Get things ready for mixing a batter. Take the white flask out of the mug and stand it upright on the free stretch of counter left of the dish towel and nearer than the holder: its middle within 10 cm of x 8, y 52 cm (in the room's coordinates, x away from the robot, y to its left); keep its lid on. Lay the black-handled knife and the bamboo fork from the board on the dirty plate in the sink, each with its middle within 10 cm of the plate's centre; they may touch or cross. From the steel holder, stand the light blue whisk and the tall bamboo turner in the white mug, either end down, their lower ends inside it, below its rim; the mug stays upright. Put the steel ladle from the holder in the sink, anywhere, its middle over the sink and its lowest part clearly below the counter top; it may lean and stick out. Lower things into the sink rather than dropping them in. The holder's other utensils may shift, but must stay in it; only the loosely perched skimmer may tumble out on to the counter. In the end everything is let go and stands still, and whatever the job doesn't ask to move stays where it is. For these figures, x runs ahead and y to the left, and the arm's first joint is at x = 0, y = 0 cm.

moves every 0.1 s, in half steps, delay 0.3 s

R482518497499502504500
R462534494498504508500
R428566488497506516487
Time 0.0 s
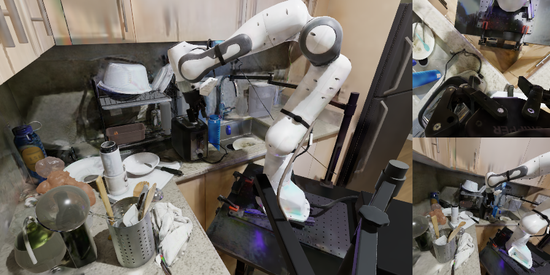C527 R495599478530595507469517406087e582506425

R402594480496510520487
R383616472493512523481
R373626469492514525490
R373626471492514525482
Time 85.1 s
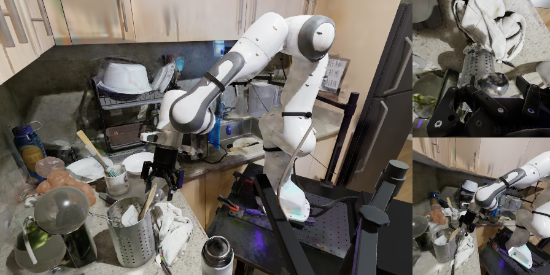C527 R459624383482589458591500460081e568505431

R494504500500498500460
R497502501500500500460
R499502502500500500460
R502502501500500500460
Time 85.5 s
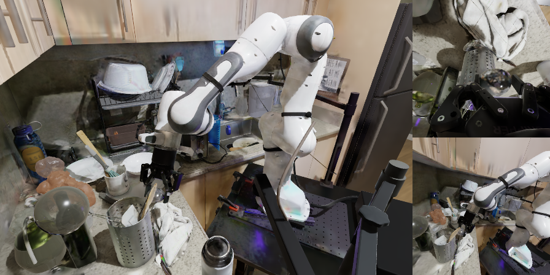C527 R458624382481589458592501461064e567505431

R502502501500500500460
hold
R501490498
R497480495
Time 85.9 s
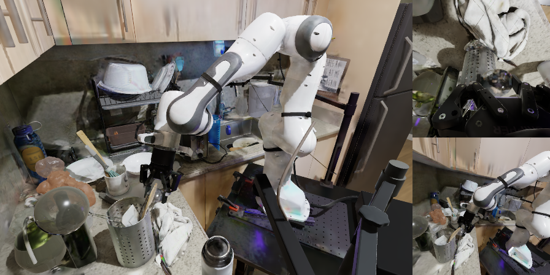C527 R457624382481589457592501461061e566505431

R499464497
R500448500
R508422515
R516398528
R522378543
R528370553
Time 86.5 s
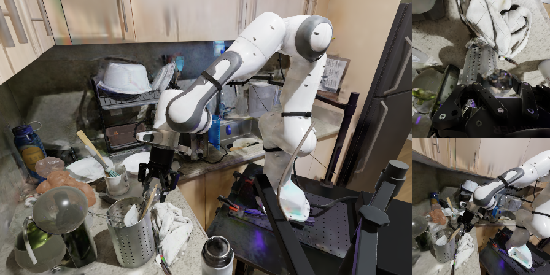C527 R456622381481588457592501462061e567505431

R532370558
R534376559
R534380559
R534384559506504495490
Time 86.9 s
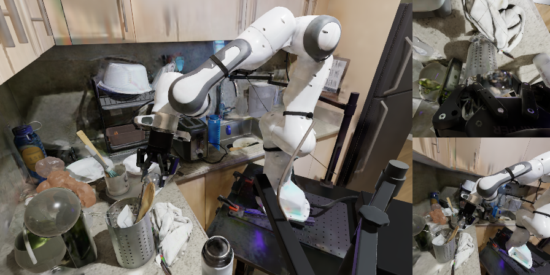C527 R456608385481588456593501463061e576505434

R534390559506504495490
R532396558506504495490
R530414551506504495490
R528430546508504496490
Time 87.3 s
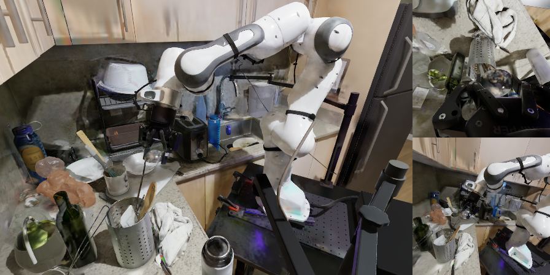C527 R459591391481587455593501463061e586507437

R525458535508504496490
R521478527508504494490
R520490523508504494490
R518496522508504494490
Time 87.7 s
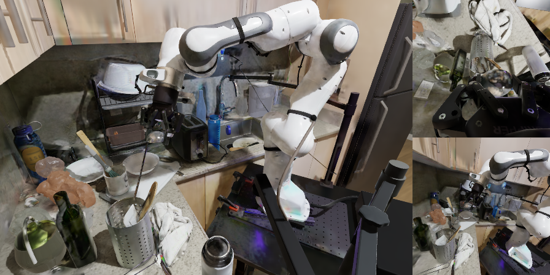C527 R460578396481587454593501463061e592508438

R516496522508504494490
R516496522508504494490
R514494517508504496490
R512494510
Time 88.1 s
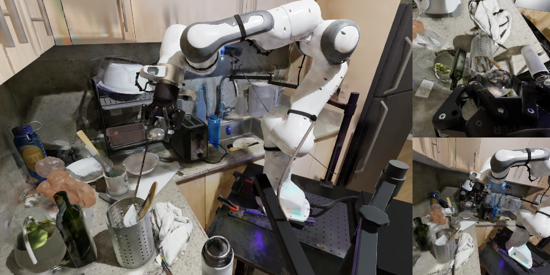C527 R461577396481587454593501463061e593508438

R508496502
R504498499
hold
R501504498
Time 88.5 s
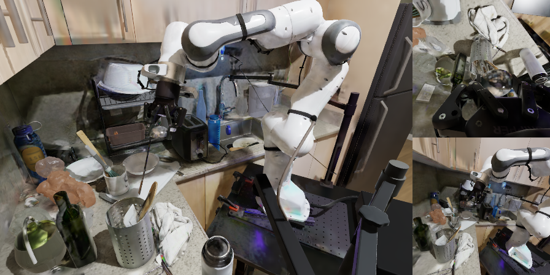C527 R462576399482589457592500461061e594508438

R498504499
R498504499
R498504499
R498504499
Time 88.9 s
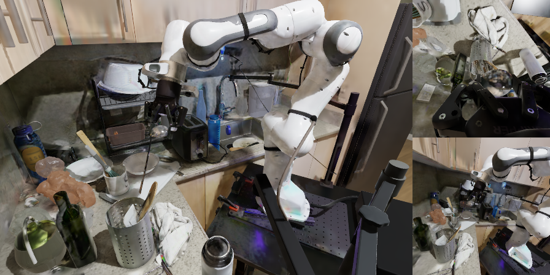C527 R463576399482589458592500461061e594509438

R498504499
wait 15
R507496525503504499490
R514490550505508497490
R528482599510518495490
R546474636515524492490
R563464662518530489490
R571458671519534487490
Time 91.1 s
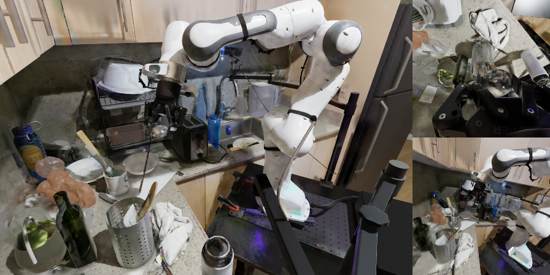C527 R462577402481589459591501459061e595509437

R574458672519534487490
R574462672519536487490
R575466670521536488490
R578470669521536488490
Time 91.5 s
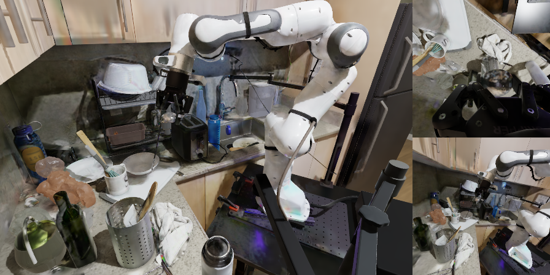C527 R468573426480593471585502447061e601511435

R583474666520536489490
R588476663519536491490
R595480659519538493490
R600482657518538495490
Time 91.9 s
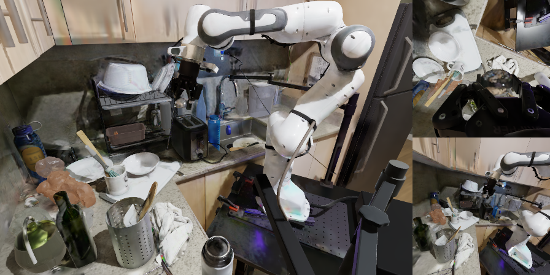C527 R477569453480597485575505434061e606513431

R605486654518538495490
R610488651518538497490
R611492649519538500490
R609492649519536500490
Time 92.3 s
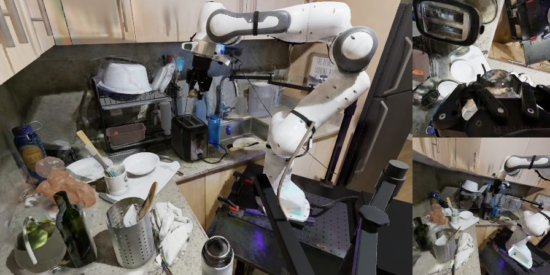C527 R488567478480598499562512422061e609514426

R605498648520536502490
R602504649520536502490
R598528643520540504490
R595552640518542503490
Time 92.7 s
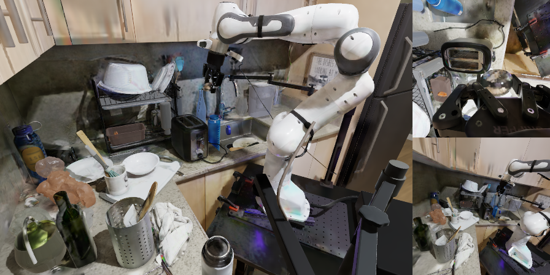C527 R504566502482598512547519414061e610516422

R582596622511544504490e485492502
R570628605506544502490e475486513
R550658574501542503490
R537674551497540503490
